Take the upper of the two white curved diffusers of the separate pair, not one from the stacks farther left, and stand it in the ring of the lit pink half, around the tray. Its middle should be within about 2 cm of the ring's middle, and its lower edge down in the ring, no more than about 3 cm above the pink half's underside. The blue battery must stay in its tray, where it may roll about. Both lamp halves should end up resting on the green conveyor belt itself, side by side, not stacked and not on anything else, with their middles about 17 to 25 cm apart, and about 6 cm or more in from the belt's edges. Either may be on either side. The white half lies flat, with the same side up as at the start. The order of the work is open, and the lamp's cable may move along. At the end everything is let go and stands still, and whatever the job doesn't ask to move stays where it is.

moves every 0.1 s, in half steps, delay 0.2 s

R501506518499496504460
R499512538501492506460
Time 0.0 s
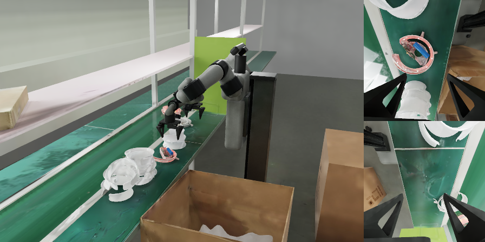C520 R520674742500600502408499539090e590587770 L485674655500600499593499463089e514586585

R501524575504488513460
R496530605507484519471
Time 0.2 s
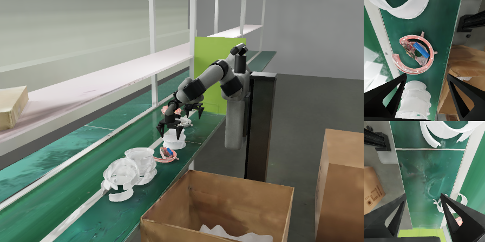C520 R520675742499600501407499536066e592586770 L485674655500600499593499463089e514586585

R504538629506482521487
R507542635506480521500
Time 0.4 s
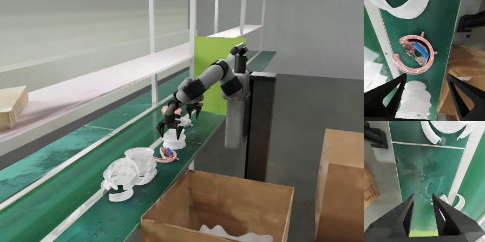C520 R520677748494600500405494531035e596584770 L485674655500600499593499463089e514586585

R508544639506478521500
R507544635506478523500
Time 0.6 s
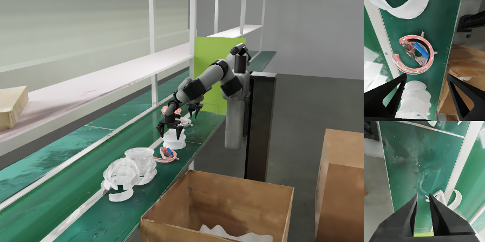C520 R520682763484599500404484521026e600582769 L485674655500600499593499463089e514586585

R506540619504480521500
R507536603505482517500
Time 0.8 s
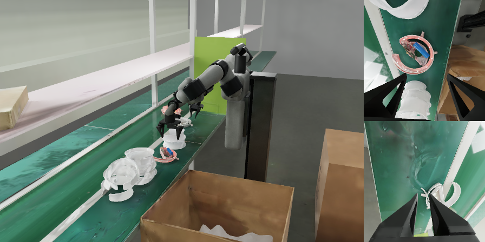C520 R520685773478598500404478515026e602582769 L485674655500600499593499463089e514586585

R504526572504486513500
R498518546501490508500
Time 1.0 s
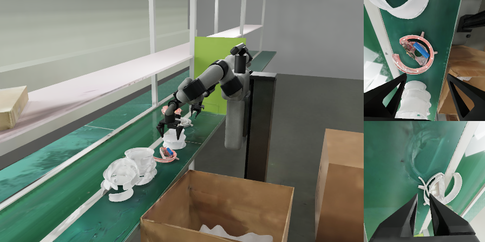C520 R521689785471596500405471508026e601584770 L485674655500600499593499463089e514586585

R495510519499496506500
R492502509
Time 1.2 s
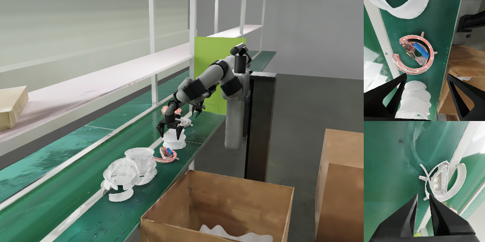C520 R522691792468595500405468504026e601586771 L485674655500600499593499463089e514586585

R495500503
R495500503
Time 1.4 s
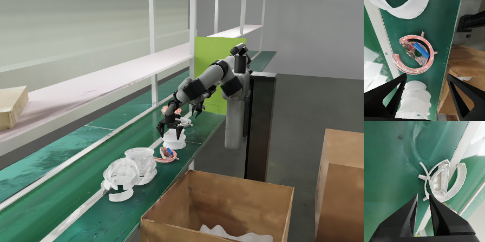C520 R522692793467594499406467503026e600587771 L485674655500600499593499463089e514586585

R495500503
R495500503
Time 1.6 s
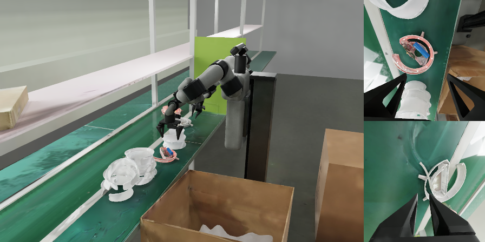C520 R522692793467594499406467503026e600587771 L485674655500600499593499463089e514586585

R497500504
R499500504
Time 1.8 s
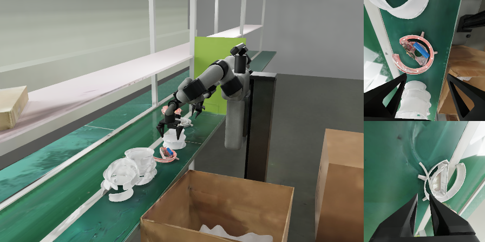C520 R521692793466594498406466503026e600587771 L485674655500600499593499463089e514586585

R499500504
hold
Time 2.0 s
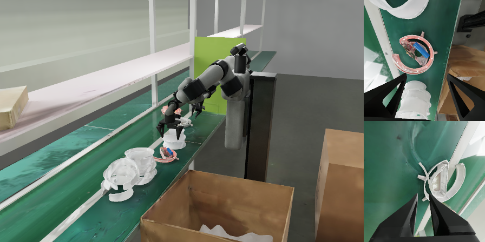C520 R521692793466594499406466502026e600587771 L485674655500600499593499463089e514586585

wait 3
R493514503502498500500
R487530506
R483544503
R482548499500498500500
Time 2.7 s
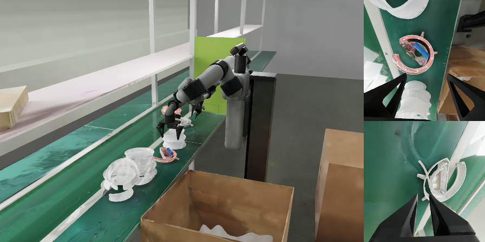C520 R520693794466594500406466501026e599589771 L485674655500600499593499463089e514586585

R486534498
R490522496
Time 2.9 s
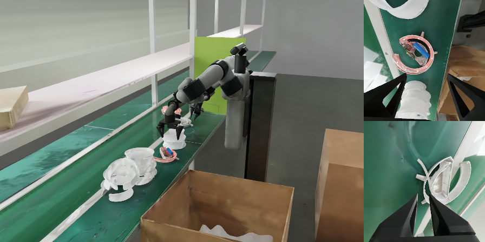C520 R519698795466594500406466501026e597592772 L485674655500600499593499463089e514586585

R492512501
R494512501
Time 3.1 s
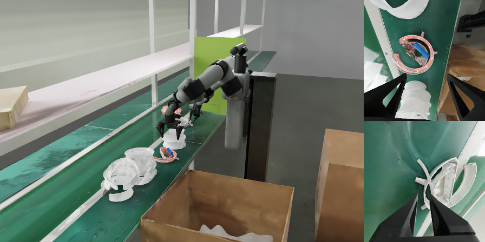C520 R518701795466594500406466500026e595595772 L485674655500600499593499463089e514586585

R498508498500498500495
R500504498500498500495
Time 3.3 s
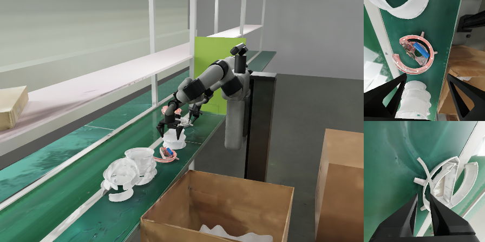C520 R517702795466594500406466500026e595596773 L485674655500600499593499463089e514586585

R500500500500500500491
R500500500500500500491
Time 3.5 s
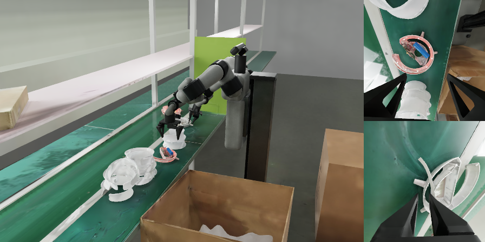C520 R517703795466594500406466500022e595597773 L485674655500600499593499463089e514586585

R500500498500500500492
R500500498500500500494
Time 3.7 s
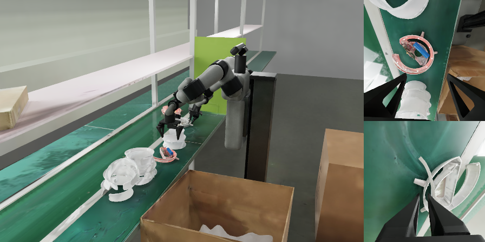C520 R517703795466594500406466500013e595597773 L485674655500600499593499463089e514586585

R500482498498500498495
R500466498499500496495
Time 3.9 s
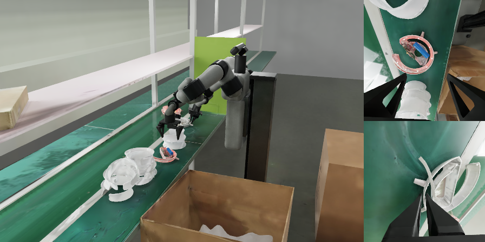C520 R517703795465594500406465500006e595597773 L485674655500600499593499463089e514586585

R502458498
R501454496497500495500
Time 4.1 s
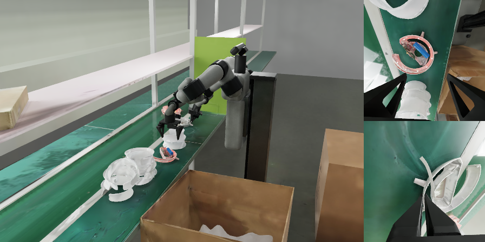C520 R517702795466594500406466500004e595596773 L485674655500600499593499463089e514586585

R505476495
R505492495498500498506
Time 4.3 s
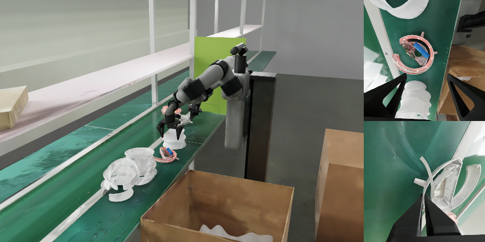C520 R516697796466594501406466500004e596594772 L485674655500600499593499463089e514586585

R505500493
R505500493
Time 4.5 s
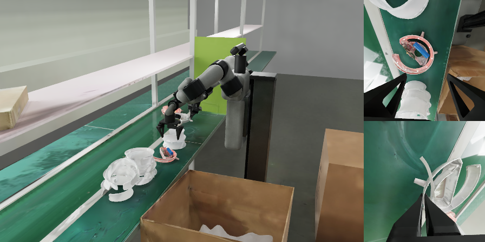C520 R516695796467594500406467500004e596592772 L485674655500600499593499463089e514586585

R505502493
R503502492
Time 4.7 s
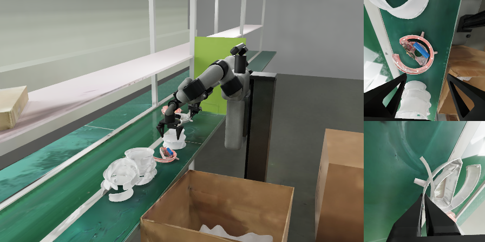C520 R516695796467594500406467500004e596592772 L485674655500600499593499463089e514586585

R501500494
hold
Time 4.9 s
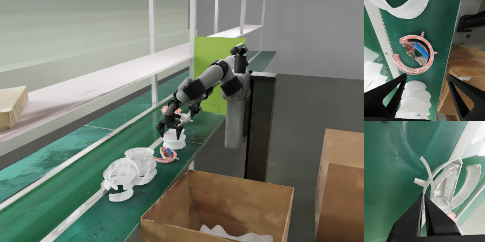C520 R517695796467594500406467500004e596592772 L485674655500600499593499463089e514586585

hold
hold
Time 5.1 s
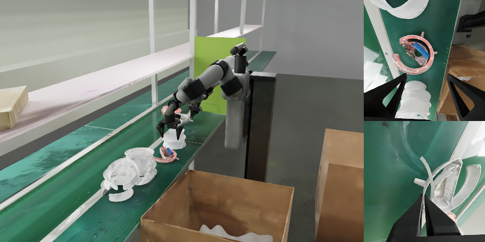C520 R517695795467594499406467500004e596592772 L485674655500600499593499463089e514586585

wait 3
R482500489500504498500
R462500475500506498500
R422500448498512500500
R395502425498516502500
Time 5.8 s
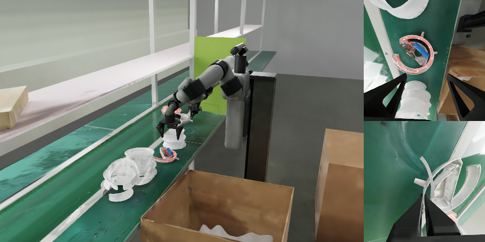C520 R516695795469595501405468503004e596592772 L485674655500600499593499463089e514586585

R377500412498516502500
R370500407498518502500
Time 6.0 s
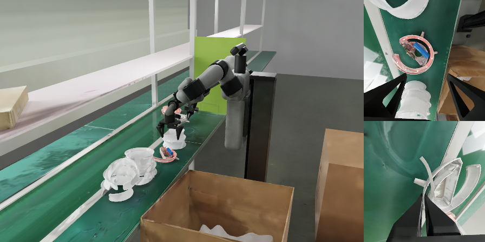C520 R508695791469595504405469508004e593595772 L485674655500600499593499463089e514586585

R368500408498520502500
R364496406498518502500
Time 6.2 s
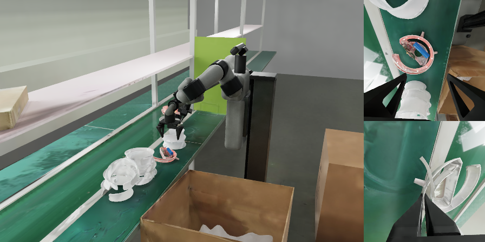C520 R494696781471595507406470517004e585602772 L485674655500600499593499463089e514586585

R374494419500516502500
R387496436502516502500
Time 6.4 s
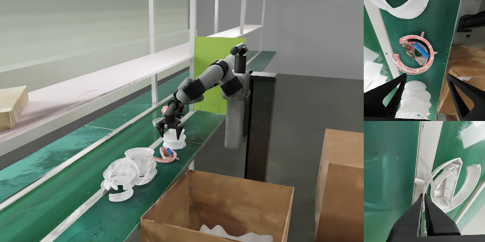C520 R481697770471596507407470524004e576608770 L485674655500600499593499463089e514586585

R415512449502512502500
R435522464502510502500
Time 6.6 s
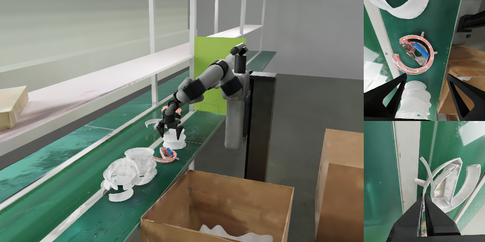C520 R473696765471595508409470528004e569612767 L485674655500600499593499463089e514586585

R467530480
R486534498
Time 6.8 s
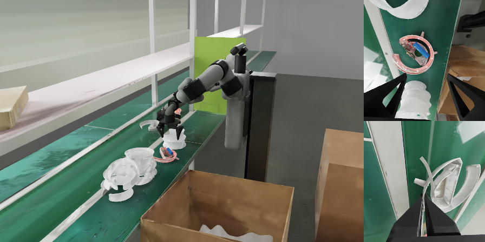C520 R465698761471595510410469531004e562616763 L485674655500600499593499463089e514586585

R499532506
R499522508
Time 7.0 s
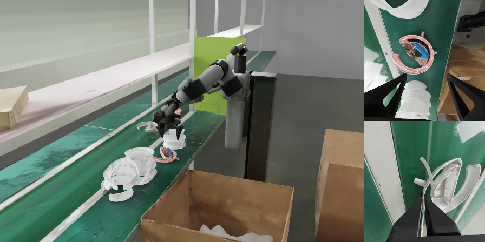C520 R463701759472595510410470533004e559619760 L485674655500600499593499463089e514586585

R491506503502498502523
R491502505502498502523
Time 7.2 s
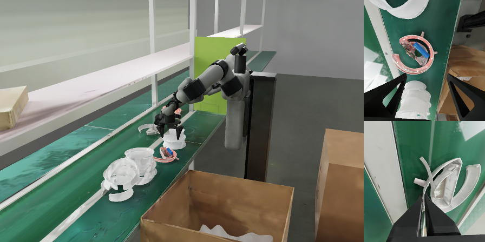C520 R464704759473596510410471533004e558620760 L485674655500600499593499463089e514586585

R493500507502500502515
R495500507
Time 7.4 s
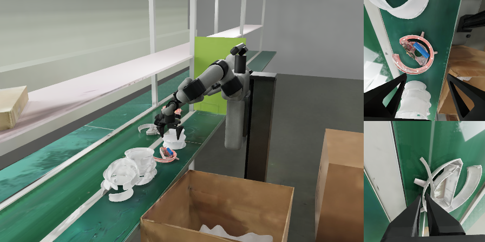C520 R463704759473596510410471533018e558621760 L485674655500600499593499463089e514586585

R495500507
R495500507
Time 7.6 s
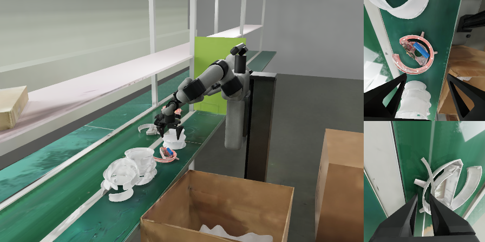C520 R463704759473596510410471533026e558621760 L485674655500600499593499463089e514586585

R495500505
hold
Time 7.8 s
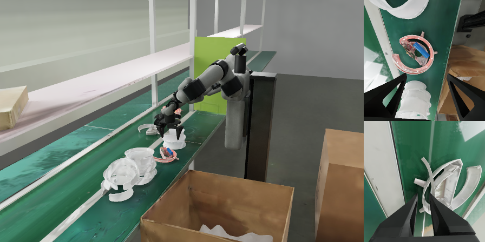C520 R463704759473596510410471533026e558621760 L485674655500600499593499463089e514586585

hold
hold
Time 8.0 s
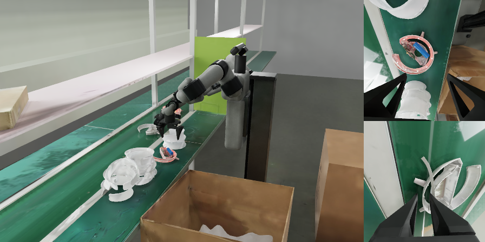C520 R463704760472595511410470533026e558621759 L485674655500600499593499463089e514586585

hold
R504484499 L501508494501508504460
R511466496 L502516488504514511460
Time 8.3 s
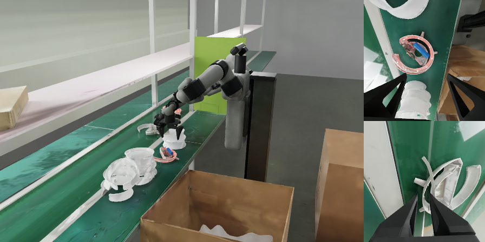C520 R463704760472595511410470533026e558621759 L485674655500600499593499463089e514586585

R524448502 L506532475507526519460
R533438510 L512544468508534524471
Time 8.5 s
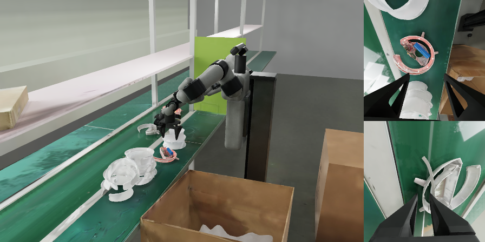C520 R463703760471595511411469533026e558620760 L485674655498600500592502460065e515586584

R556446552 L513554458509542528487e546470480
R576458586 L510554455511546532500e543472485
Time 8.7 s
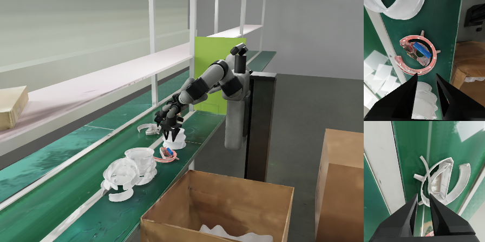C520 R464697760470595511411468532026e561617763 L485677653490599504586511450034e519584582

R583468606 L498544455508540534500
R577468607 L488532463509534532500
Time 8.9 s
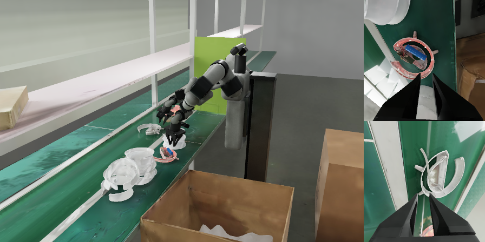C520 R469691765470595511411468532026e566612766 L489684650483598511575520438025e523582580

R555476570 L506532475507526517500
R537482543 L510528475502516511500
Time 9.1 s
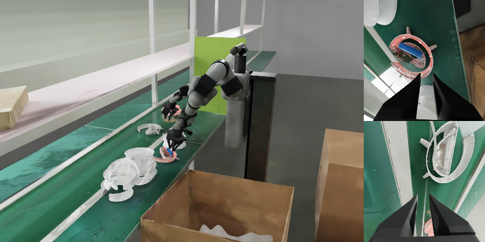C520 R477688777472595512411469533026e573607770 L487687647472594517562532429025e526581579

R516492511 L502510490501508506500
R505496497 L503504494
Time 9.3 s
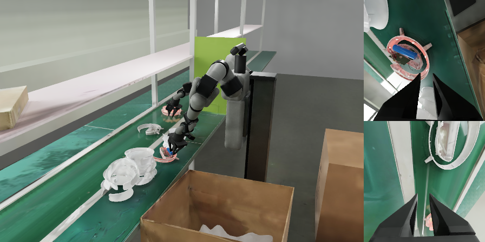C520 R483686785472595513411470533026e578603771 L487690644468592522554537424025e527581578

R499498492 L503502496
R499498492 L501502496
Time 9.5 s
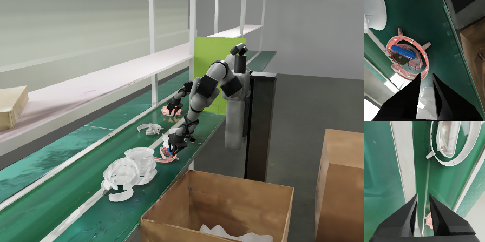C520 R483686786472595513411470533026e579602771 L488691644467592523552538424025e527581578

R499498492 L501502496
R499498494 L501502496
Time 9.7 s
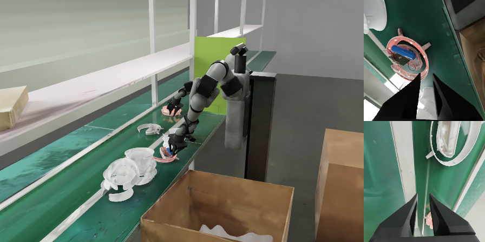C520 R483685786472595513411470533026e579602771 L488691644467592523552538424025e527581578

R499498496 L501502496
hold
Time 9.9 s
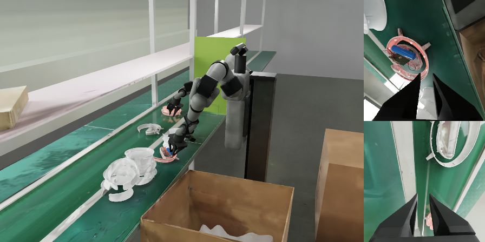C520 R483685785472595512411470533026e579602771 L488691644467592523552538424025e527581578

hold
hold
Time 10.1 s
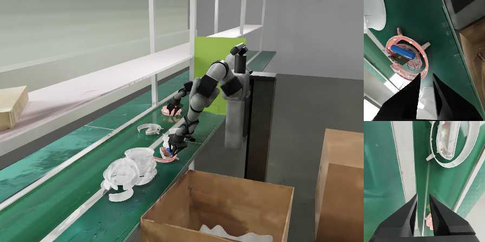C520 R483685784472595511411470533026e579602771 L488691643467592523553537424025e527581578

hold
L495516503
L491530507
L486538512500500502500
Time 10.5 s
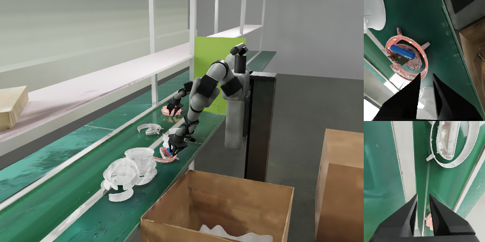C520 R483685784472595511411470533026e579602771 L488691643468592522553537424025e527582578

L478534521
L485526516
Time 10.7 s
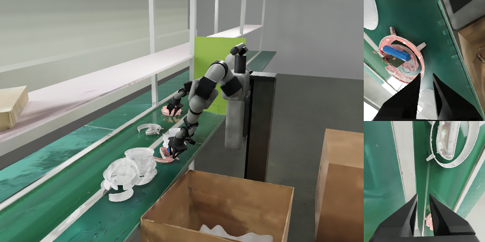C520 R483685784472595511411470533026e579602771 L488695642468592521553536423025e525584579

L490516512
L490508510
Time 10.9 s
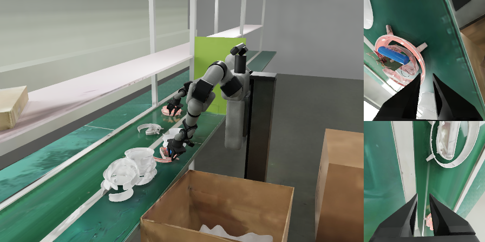C520 R483685784472595511411470533026e579602771 L486699643467592521552537423025e523587580

L488508510
L490504508500500502494
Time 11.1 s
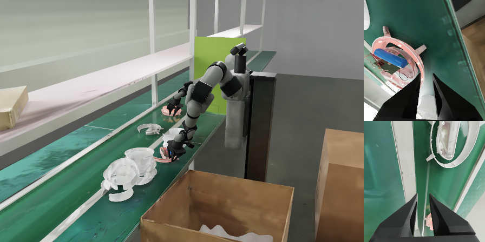C520 R483685784472595511411470533026e579602771 L486700644468592522552536423025e521589580

L494500509500500500494
L493498507500498502489
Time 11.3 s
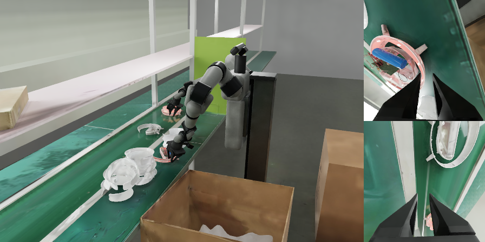C520 R483685784472595511411470533026e579602771 L485701644467592522552537423024e521589581

L493496507500498502489
L493496507500500500491
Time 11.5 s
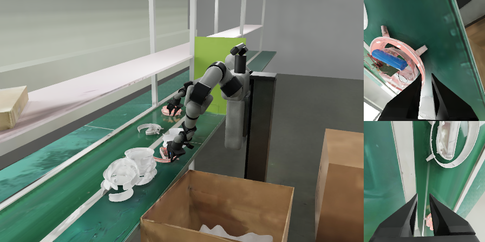C520 R483685784472595511411470533026e579602771 L485702644467592522552537423018e521590581

L495498507500500500494
L497488504503500492495
